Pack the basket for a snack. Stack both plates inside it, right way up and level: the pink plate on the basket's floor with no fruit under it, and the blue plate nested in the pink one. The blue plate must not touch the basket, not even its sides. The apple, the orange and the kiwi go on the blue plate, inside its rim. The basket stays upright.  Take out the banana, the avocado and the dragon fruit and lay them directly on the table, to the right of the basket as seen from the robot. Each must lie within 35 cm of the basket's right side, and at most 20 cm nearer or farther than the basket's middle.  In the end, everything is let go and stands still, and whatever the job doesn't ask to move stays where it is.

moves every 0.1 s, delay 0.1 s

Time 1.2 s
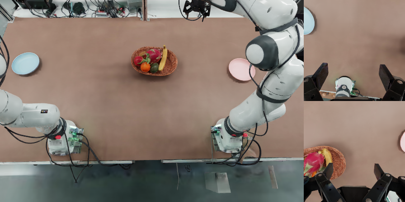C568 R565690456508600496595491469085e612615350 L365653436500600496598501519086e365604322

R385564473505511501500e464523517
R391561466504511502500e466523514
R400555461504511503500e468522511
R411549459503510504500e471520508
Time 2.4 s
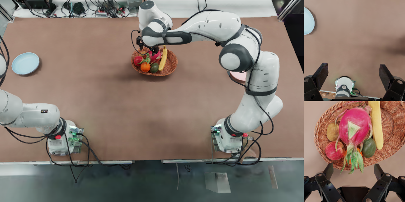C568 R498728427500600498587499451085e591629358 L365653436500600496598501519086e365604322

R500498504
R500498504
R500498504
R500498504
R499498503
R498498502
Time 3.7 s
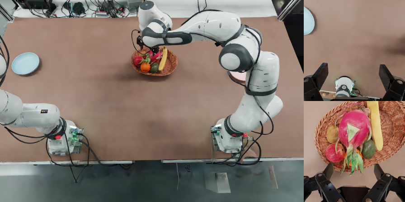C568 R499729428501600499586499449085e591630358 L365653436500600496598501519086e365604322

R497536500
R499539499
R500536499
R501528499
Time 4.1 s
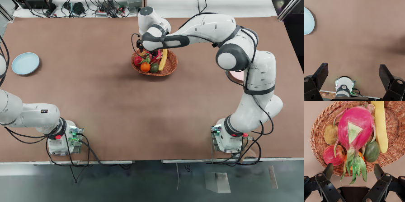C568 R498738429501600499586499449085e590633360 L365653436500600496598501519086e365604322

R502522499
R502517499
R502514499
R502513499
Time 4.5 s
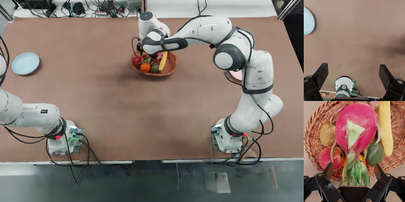C568 R498745429500600499586499449085e588636362 L365653436500600496598501519086e365604322

R502512499
R502510499
R502511499
R503511499
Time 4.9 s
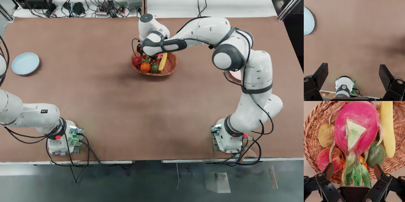C568 R498747429500600499586499449085e588637363 L365653436500600496598501519086e365604322

R503510499
R503508498501500500460
R502505498501500500460
R502504498501500500460
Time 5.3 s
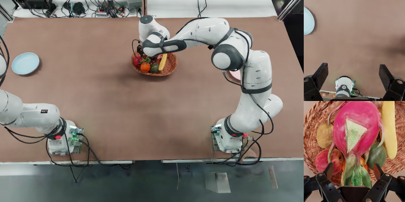C568 R498749429500600499586499449076e588637363 L365653436500600496598501519086e365604322

R503503499501500500460
R503503499501500500460
R503503499501500500460
R503503498501500500471
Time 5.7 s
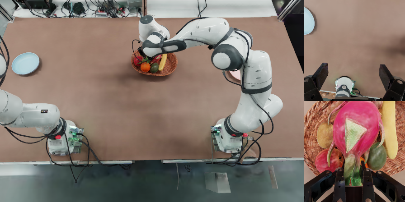C568 R498749429500600499586499449029e588638363 L365653436500600496598501519086e365604322

R503503498501500500472
R503502498501500500472
R503502498
R503502498
R503502498
R503502498
R504502499
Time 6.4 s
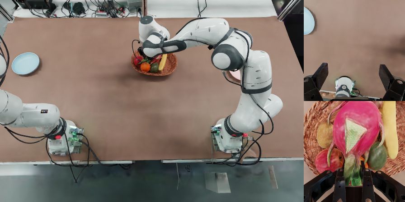C568 R497750428500600499586500449028e588638363 L365653436500600496598501519086e365604322

R504501499
R505500500
R505500500
R505500500
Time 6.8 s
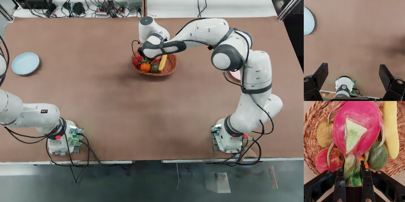C568 R497750428500600500586500449028e587637363 L365653436500600496598501519086e365604322

R505500500
R505500500
R505500500
R504500499
R502500499
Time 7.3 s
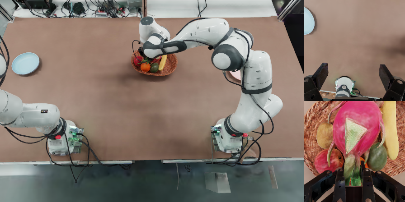C568 R498750429500600500586500449028e588637362 L365653436500600496598501519086e365604322

R502500499
hold
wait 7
R500492499 L510507501500499500495
R500484499 L520515502500499500495
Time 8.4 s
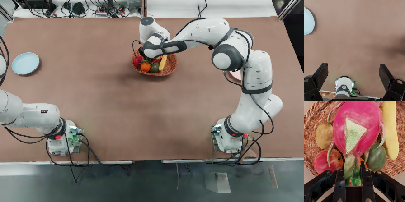C568 R498750428500600500586500449028e588637362 L365653436500600496598501519085e365604322

R500471499 L531523504501498500500
R499458500 L539527505501497500500
R497447500 L542529504501496499500
R495442499 L542528503501496499500
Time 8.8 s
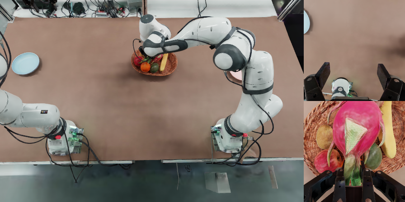C568 R500745429502600501586499449028e589634361 L373659437499600497598501520080e366604322

R495441498499499503490 L541528503501496499500
R496443498498498503490 L541527503501496499500
R504449500497497503490 L541527504501496498500
R511454502497495504490 L541528504501496498500
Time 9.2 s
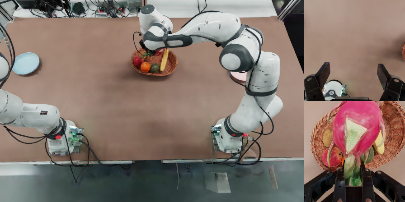C568 R502730429504600502586498449028e592628357 L384667438499600497597502523080e367604322

R521465504497495504490 L541528504501496498500
R529474504497494504490 L541528504500496498500
R536484501497494503490 L542527504500496498500
R538490499497494503490 L542527504500496498500
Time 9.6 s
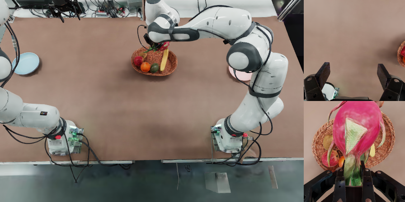C568 R511721432503600502587498451028e597623354 L396676440499600498597501526080e369604324

R538492499498494504490 L542527504501496498500
R536492500499494505490 L542527504501496498500
R535491501500494505490 L541527504501496499500
R535491501500494505490 L541527504501496499500
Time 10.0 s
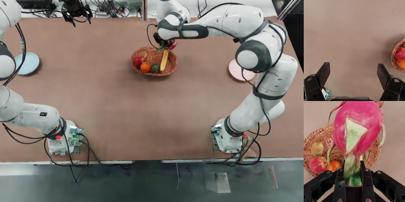C568 R526721434504600500589496454028e604618351 L408684441500600499596500529080e371605328

R534490501500494505490 L540527505501496499500
R534491502500494505490 L539527505501496499500
R534491504500494505490 L538527506501496500500
R534492505501494505490 L538527506501496500500
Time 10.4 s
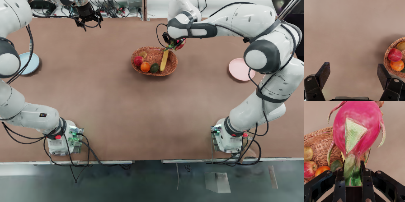C568 R540721435504600499590496458028e610614347 L420693442502600499595498532080e373607333

R534495506501494505490 L538527507501496501500
R533498506501494505490 L537526508501497501500
R533500506501494504490 L537525509502497502500
R532501507501494504490 L538524511502497502500
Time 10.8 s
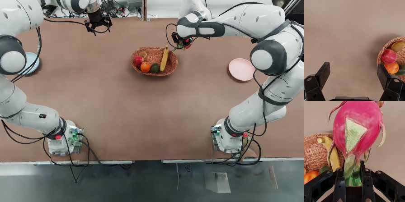C568 R555722437504600499592496461028e614611344 L431702442503600499594498535080e376609338

R531502507501494505490 L539524512502497501500
R531502508502494505490 L540524513502497501500
R531502509502494505490 L540525513502497501500
R531502509502494505490 L540525513502496501500
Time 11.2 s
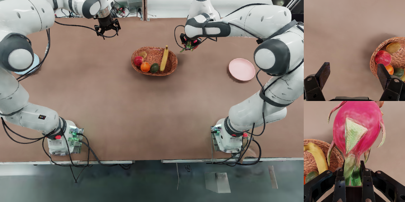C568 R569726438504600498593495464028e617610342 L442710443503600500593498537080e380613343

R531501510502494505490 L541525513501496501500
R531501511502494504490 L541525513501497501500
R531501511502494504490 L541525513502497501500
R530501512502494504490 L542525514502497500500
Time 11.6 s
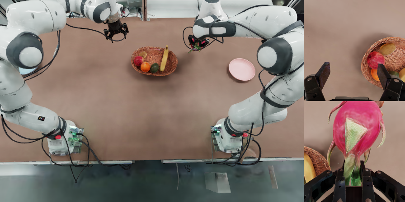C568 R583730440504600497595496468028e620609341 L453719445502600500591498540080e384618350

R530502512503494504490 L542525513502496500500
R531502513503494504490 L541525513502496500500
R531502513503495504490 L541525514502497501500
R531502514503495504490 L541525514502497501500
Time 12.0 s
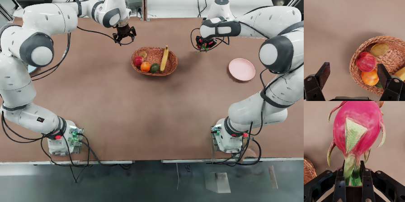C568 R596734442504600497596496471028e623609342 L465727446503600500590497543080e390624356

R531503515503494504490 L542526515502497501500
R530504515503494504490 L542526515503496501500
R517502514503495504490 L530518515503497501500
R510508515502496504490 L527517514503497501500
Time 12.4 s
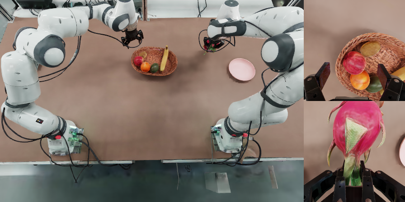C568 R610737443504600498596496474028e625609342 L476735447503600500589497545080e396632361

R503512515502496504490 L524515514503497501500
R501516516502496504490 L522513514503497501500
R498514517503496504490 L517509512503498501500
R494509517503497504490 L514510511502499501500
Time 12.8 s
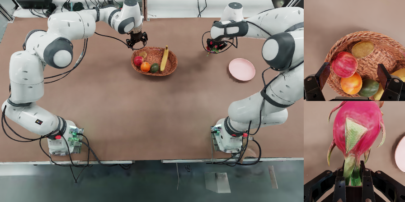C568 R615740442503600498597496475028e626610343 L483740448504600501588496547080e401638363

R492504517503497504490 L511510511
R490499517502497504490 L509510510502498501500
R490498517502497503490 L508509510503498502500
R490498517502497503490 L508508509503499502500
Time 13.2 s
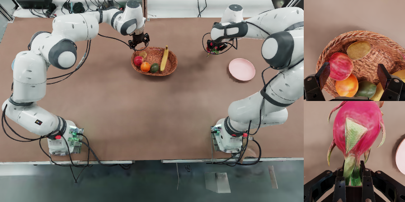C568 R616742442503600498597496476028e627610345 L485744449504600501588496548080e403641365

R490498517502498503490 L508507509503499501500
R490498517502497503490 L509507509503499501500
R490498517502498503490 L508507509503499501500
R490498517502498503490 L506505509503499501500
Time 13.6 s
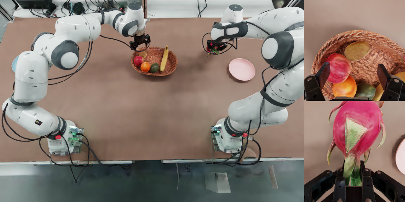C568 R616742442503600498597497476028e627610345 L487747449504600501588496548080e404643366

R490498517502497503490 L505502508503499501500
R490498517502498503490 L504500508503499501500
R490498517502498503490 L503498508503499502500
R490498517502498503490 L502498508503499502500
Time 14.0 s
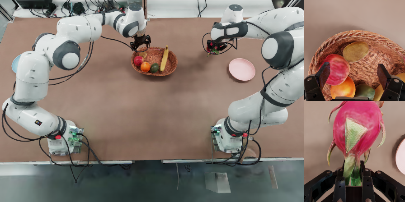C568 R616742442503600498597497476027e627610345 L488748450504600501588496548080e405645366

R490498517502498503490 L502498507502499502500
R490498517502498503490 L502499506
R490498516502498503490 L502499506
R491499514501498503490 L502499506
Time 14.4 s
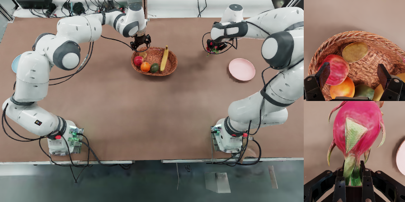C568 R615742444502600499597498476027e627610345 L488748450504600502588496548080e405645366

R493500510 L502499505
R495500507 L501499505
R496500505 L501499505
R497500504 L501499505
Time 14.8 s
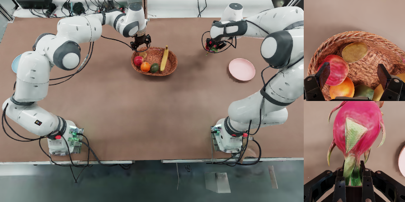C568 R614742446501600499597499477027e627611346 L488748450504600502588496548080e405645366

R497499504 L501499505
R497499504 L501499505
R497499504 L501499505
R497499503 L501499504
R497500503 L501499503
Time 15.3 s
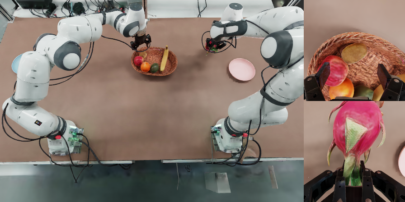C568 R614742446501600499597499478027e627611346 L488748451503600502587496548080e405645366

R497500503
R498500503
R498500503
R498500502
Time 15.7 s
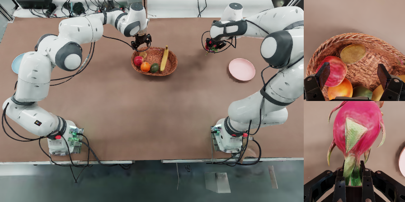C568 R614742446500600500597500478027e627611346 L488747451502600503587497549080e406646366

R498500502
R498500502
R498500502
R498500502
R498500502
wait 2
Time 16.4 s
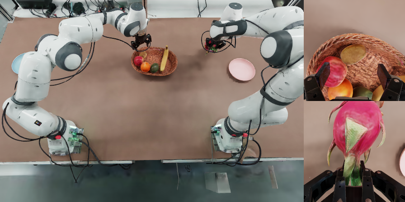C568 R613742447500600500598500478027e627611347 L488747452502600503587497549080e406646366

hold
hold
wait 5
L501509499500502500505
L504518498499505501505
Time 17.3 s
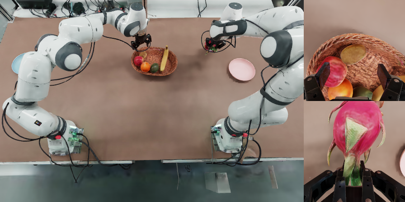C568 R613742447500600499598500478027e627611347 L488747452502600503587497549081e406647366

L504528498498507502505
L506535498497509502500
R501508500 L507537500498509501500
R501516500 L508535502498508500500
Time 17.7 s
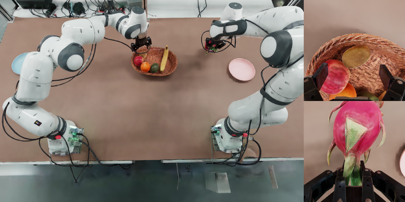C568 R613742447500600499598500478027e627612347 L487754450499600501589500545086e407650367

R501517500 L508526503499506499500
R501521501 L508518504500505499500
R501521502 L508512504501504498500
R501520503 L508509504501504498500
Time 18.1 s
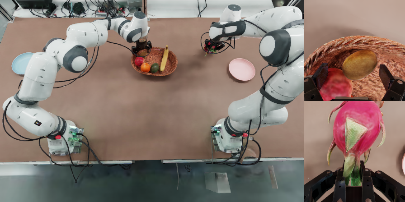C568 R613746446499600498598500478027e627613349 L487762450498600499591502542086e409655369

R502517502 L507507504501503498500
R503515502 L507508504501503498500
R503513502 L507510504501503498500
R504510502503500498490 L507510504501503498500
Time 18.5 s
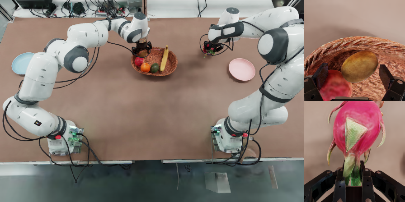C568 R612750446499600497598501478027e627614352 L488764450498600499591502542086e409656369

R504511502503500498490 L507512503501503498500
R504511501502500498490 L507513503501503498500
R505511500502500498490 L507511503501503498500
R505508500502500498537 L507509504501503498460
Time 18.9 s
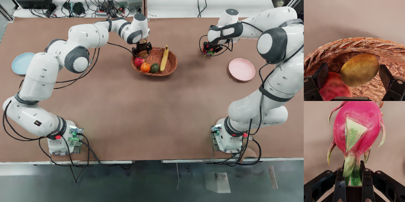C568 R612753446498600498597501478027e627615353 L488766450498600499591502542086e409657370

R505506501502500498537 L507506504501503498460
R505504501502500498537 L507504504501503498460
R505504501502500498527 L506503503501503499460
R505504501502500498514 L505504502501503499460
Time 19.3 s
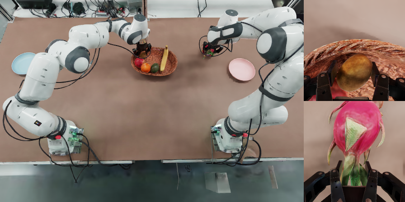C568 R612753446498600498597501478056e628615354 L488767450499600499591501542056e409658370

R505504501502500498500 L505504502501502499460
R505504501502500498500 L505504502500502499460
R505504501502500498500 L504504502500502499460
R504504500502500498500 L504504502
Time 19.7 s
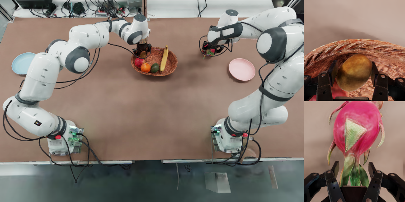C568 R612753447498600498597502478064e628615354 L488767450499600500591501541056e409658370

R503503498 L504504501
R501502497 L504504501
R500501497 L504504501
R500501497 L504504501
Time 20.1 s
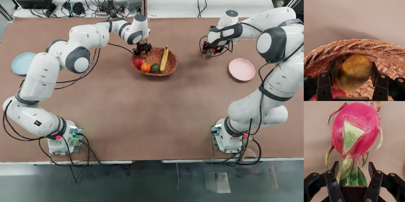C568 R613754447499600499598501478064e628616354 L488767451499600500591501541056e409658370

R500501497 L504504501
R500501497 L504504501
R500501496 L504504501
R500501496 L503503500
R500500497 L502503499
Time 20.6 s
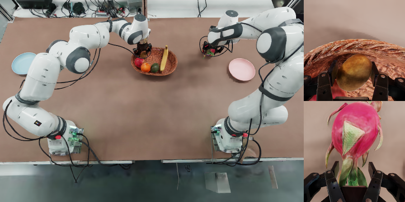C568 R613754447499600500598501479064e628616354 L489767451499600500592501540056e410659370

R500500497 L501503499
R500499498 L501503499
R500499498 L501503499
R499499498 L501503498
R499499498 L500503498
R499499498 L500503498
R499499498 L500503498
R499499498 L500503498
R499487497 L500496498
R499475497 L500488498
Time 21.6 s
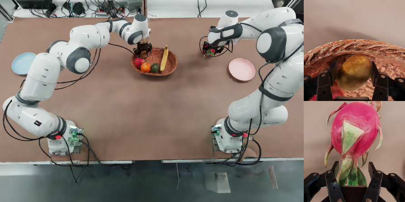C568 R613754447499600500598501478064e628616354 L489767451500600500592500539055e410659370

R500461497 L500474498
R500449496 L500461498
R499442495 L498449497
R497440495 L496440496
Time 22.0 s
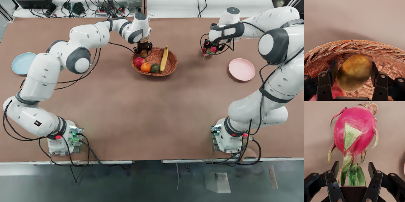C568 R614747448500600501598500478064e627613350 L490764452500600501592500539055e410658370

R488444494 L488441493499497500490
R479450494 L480445491498494499490
R466464493 L466461489498492499490
R456476492 L452475487497489500490
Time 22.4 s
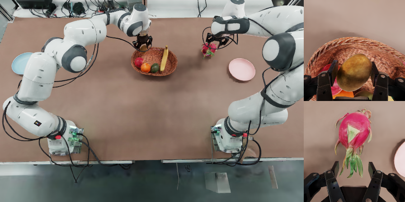C568 R613733447502600502598498478064e626609342 L489749454500600502592499540055e408652368

R450487491498501502500 L442486485497487500490
R448493491498501502500 L440490484498486499490
R449495492498501502500 L440492483499486499490
R452497494 L441491481499486499490
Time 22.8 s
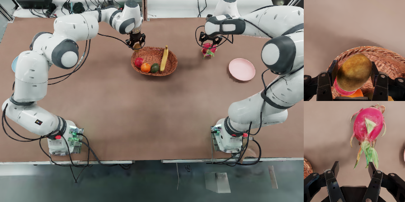C568 R599730445501600502598499478064e624608340 L476747454499600501588501548055e402643366

R453500495 L442490480499486499490
R454502497 L443490480499486499490
R453506499 L443490480499486499490
R453508501 L443491480499486499490
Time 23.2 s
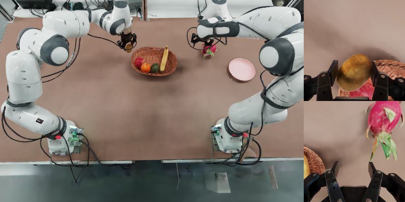C568 R585730442501600502597500477064e621609340 L461748453499600500582501557055e395635364

R453510503 L443491481500486498490
R452510504 L444491481500486498490
R452510504 L444491480500486498490
R451510505 L444490480500485499490
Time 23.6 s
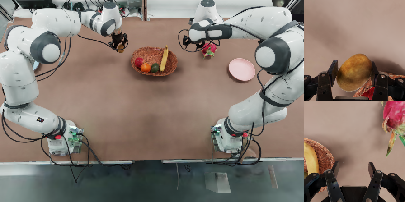C568 R572733440501600501597499477064e618610343 L446748453499600500576501565055e389629361

R451510504 L445490480500485499490
R451510504 L446491480500485499490
R451510504 L447491480500486498490
R451510504 L447491480500486498490
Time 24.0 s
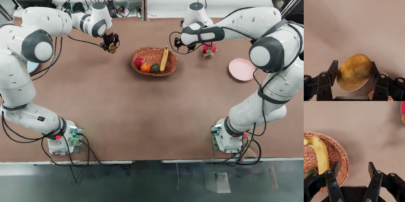C568 R558736438501600501597499477064e614613347 L432749452498600500568501573055e384624358

R451510504 L446492481500486498490
R450510504 L446492481500486498490
R450511504 L447492481501486498490
R451512504 L448491480501486498490
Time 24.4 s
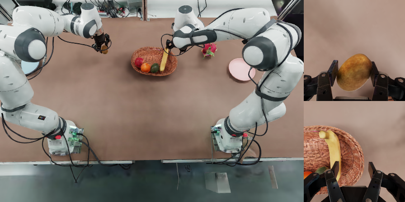C568 R545739437501600501597500477064e610617352 L417749451498600499560502580055e379621356

R455519504 L449491480501486498490
R460525504 L450491479500486498490
R473520505 L450491480500486498490
R483513507 L450492480501486498490
